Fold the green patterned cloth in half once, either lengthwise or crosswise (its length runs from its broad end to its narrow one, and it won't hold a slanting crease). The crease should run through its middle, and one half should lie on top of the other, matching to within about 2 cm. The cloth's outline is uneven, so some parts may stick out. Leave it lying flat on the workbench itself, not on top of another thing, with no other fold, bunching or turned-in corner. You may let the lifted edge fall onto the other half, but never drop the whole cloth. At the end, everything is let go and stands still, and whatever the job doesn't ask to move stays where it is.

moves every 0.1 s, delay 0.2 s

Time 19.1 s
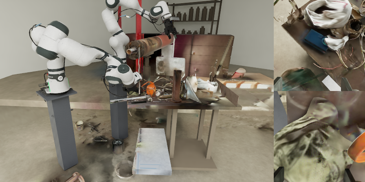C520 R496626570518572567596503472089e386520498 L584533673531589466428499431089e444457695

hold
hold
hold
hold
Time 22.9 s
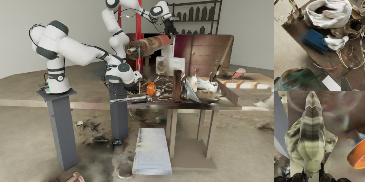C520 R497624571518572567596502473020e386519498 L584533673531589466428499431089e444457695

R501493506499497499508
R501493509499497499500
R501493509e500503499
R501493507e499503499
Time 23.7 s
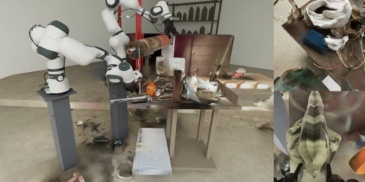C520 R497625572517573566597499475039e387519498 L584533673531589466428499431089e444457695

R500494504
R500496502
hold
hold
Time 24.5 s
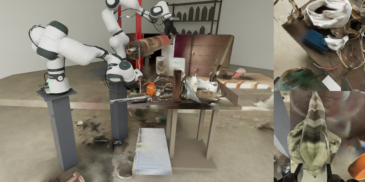C520 R497622574517572567597500476039e386520498 L584533673531589466428499431089e444457695

hold
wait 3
R500501499500500500479
R500501499500500500479
R500501499500500500481
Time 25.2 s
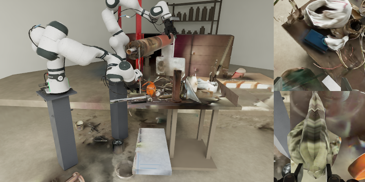C520 R497622574517572567597500476038e386520498 L584533673531589466428499431089e444457695

R500501499500500500492
hold
hold
hold
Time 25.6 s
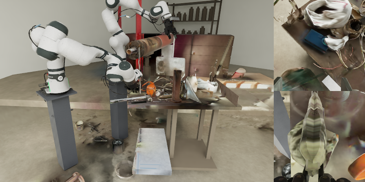C520 R497622574517572567597500476017e386520498 L584533673531589466428499431089e444457695

hold
hold
hold
hold
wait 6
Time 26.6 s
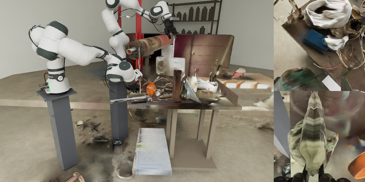C520 R497623573517572567597500476018e386520498 L584533673531589466428499431089e444457695

hold
hold
hold
R501500501500500500495
R501500501500500500495
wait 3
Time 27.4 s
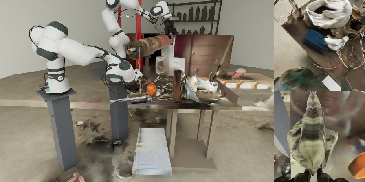C520 R497623573517572567597500476013e386520498 L584533673531589466428499431089e444457695

hold
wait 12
R500490501502501499500
R501480503503502498500
R502471505505503497500
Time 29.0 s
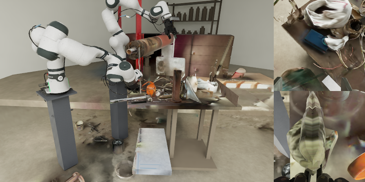C520 R497623574517572567597500476013e386520498 L584533673531589466428499431089e444457695

R502463505506504496500
R503461507508506494500
R504461508509507493500
R505470508508507493500
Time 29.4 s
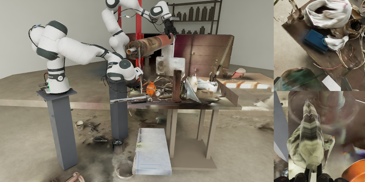C520 R499617575519570569597500474013e385520497 L584533673531589466428499431089e444457695

R505477508506507493500
R506483508505506493500
R506485508504506493500e489513493
R507486507504505493500e490513493
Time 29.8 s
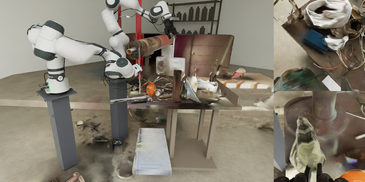C520 R501611576526565571595496469013e382520496 L584533673531589466428499431089e444457695

R506486505503505493500
R504487503503504495500
R501488501502503496500
R500489500501502497500
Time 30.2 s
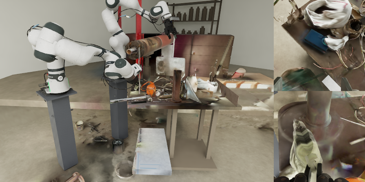C520 R504610578531562572594492466013e382522495 L584533673531589466428499431089e444457695

R499489499501502497500
R499489499501502497500
R499489499501502497500
R498491500501502498500
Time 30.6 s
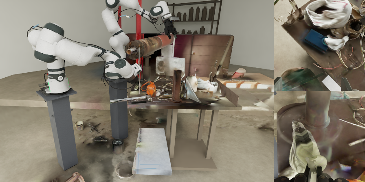C520 R504609579532562572593492465013e382523495 L584533673531589466428499431089e444457695

R498494500
R499497500
hold
hold
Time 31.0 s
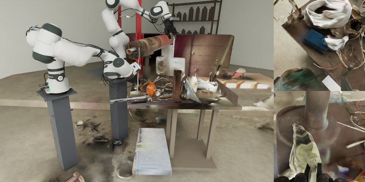C520 R504607578535560572593490464013e380524494 L584533673531589466428499431089e444457695

hold
hold
hold
hold
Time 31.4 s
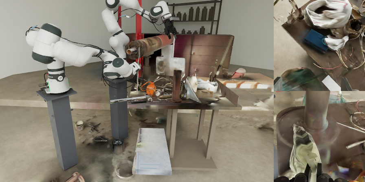C520 R504607578535560572592490463013e379524494 L584533673531589466428499431089e444457695

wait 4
R503503501498495494500
R506505501496491487500
R506505501497492488500
R507506502498490486500
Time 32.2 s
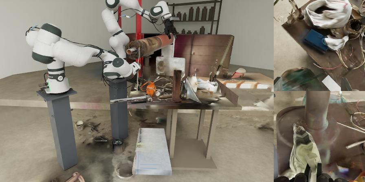C520 R504607578535560572593487465013e379524494 L584533673531589466428499431089e444457695

R508507503497488483500
R506506502498490486500
R506507503498488485500
R506508502497486483500
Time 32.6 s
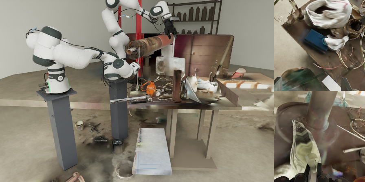C520 R506608578537559572593474474013e379528494 L584533673531589466428499431089e444457695

R504506502498488486500
R502505502499492491500e501511500
R500503501500495496500e501505500
R498502500500496498500
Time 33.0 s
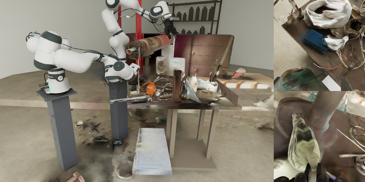C520 R508609579538557573590460483013e379534493 L584533673531589466428499431089e444457695

R498502500500497499500
R498502500501497499500
R498501501
R498501501
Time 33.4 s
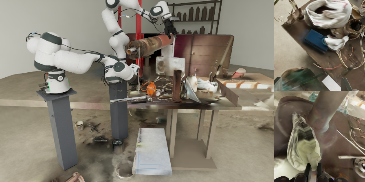C520 R508609579538556574589458486013e379535493 L584533673531589466428499431089e444457695

hold
hold
hold
hold
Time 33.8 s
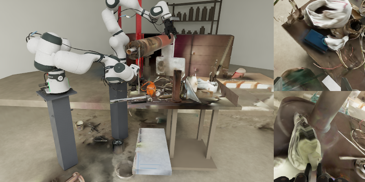C520 R507610579537555575590457487013e379535493 L584533673531589466428499431089e444457695

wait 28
R499505500500499497500
R498510500500499493500
R494512501499499490500
R490513501499500487500e489510496
R486510502498501486500e486506495
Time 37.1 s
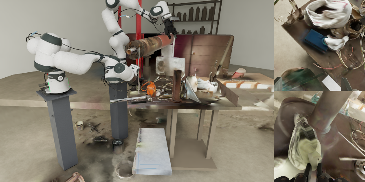C520 R507610579537554575589456488013e379536493 L584533673531589466428499431089e444457695

R482508502497501485500
R481505502497503486500
R482504500496503486500
R483503500496504488500
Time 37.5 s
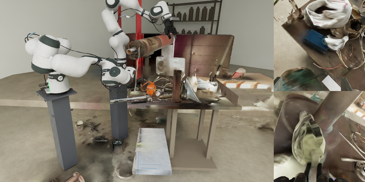C520 R504613579543551574584447488013e375538492 L584533673531589466428499431089e444457695

R488502500497503491500
R489502500497503491500
R490502499496503491500e497493499
R489503499496503490500e497493499
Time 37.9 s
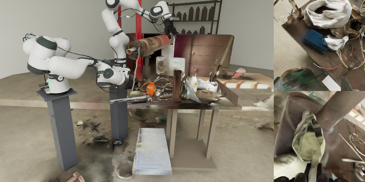C520 R500614580550548572579440486013e371539491 L584533673531589466428499431089e444457695

R487504499495503490500
R489504498496503493500
R491503497496502496500
R493502496496501497500
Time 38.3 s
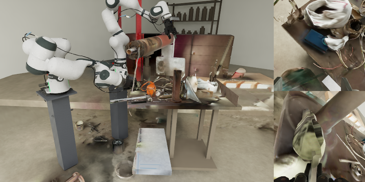C520 R498614580555545570573434485013e370540491 L584533673531589466428499431089e444457695

R495502495496501498500
R495502495496501498500
R495502496497501499500
R495502497
